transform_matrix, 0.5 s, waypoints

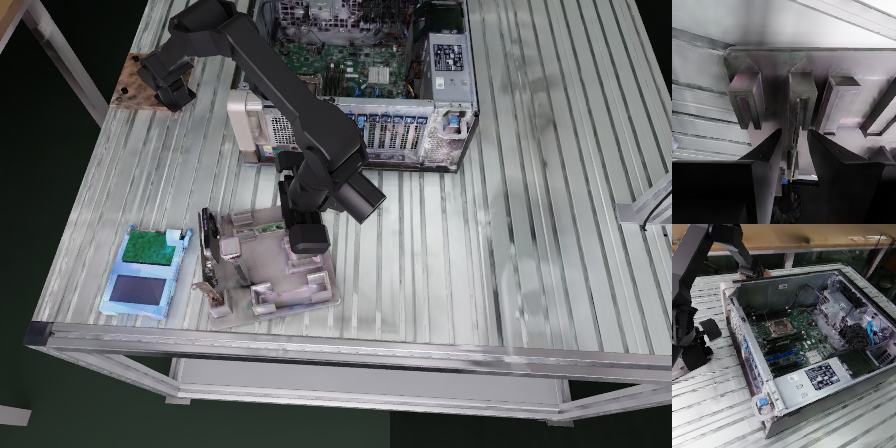R 395 -59 32, -24 -32 -92, 81 -59 0, 23. Camera 710 -277 749, -31 34 -89, 74 67 0
matrix: 0.537 0.809 -0.239 0.395 0.742 -0.588 -0.321 -0.059 -0.400 -0.005 -0.916 0.032; gripper: 0.023

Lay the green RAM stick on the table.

matrix: 0.536 0.810 -0.238 0.396 0.742 -0.587 -0.326 -0.059 -0.403 -0.002 -0.915 0.031; gripper: 0.004
